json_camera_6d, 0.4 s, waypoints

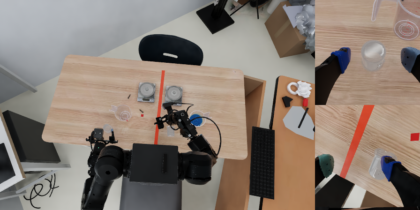R 41 95 1101, -31 23 92, 92 -18 35, 65. L -288 139 1102, 6 -68 73, 100 6 -2, 69. Camera 1182, 1 -30 -96
{"right": {"position": [0.041, 0.095, 1.101], "rotation": [-0.249, -0.956, 0.156, 0.917, -0.181, 0.355], "gripper": 0.065}, "left": {"position": [-0.288, 0.139, 1.102], "rotation": [0.035, -0.726, -0.687, 0.998, 0.064, -0.016], "gripper": 0.069}}

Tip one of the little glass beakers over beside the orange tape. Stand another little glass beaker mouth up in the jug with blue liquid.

{"right": {"position": [0.078, 0.135, 1.126], "rotation": [-0.064, -0.875, 0.480, 0.981, 0.032, 0.190], "gripper": 0.064}, "left": {"position": [-0.289, 0.139, 1.102], "rotation": [0.036, -0.727, -0.686, 0.998, 0.063, -0.014], "gripper": 0.068}}
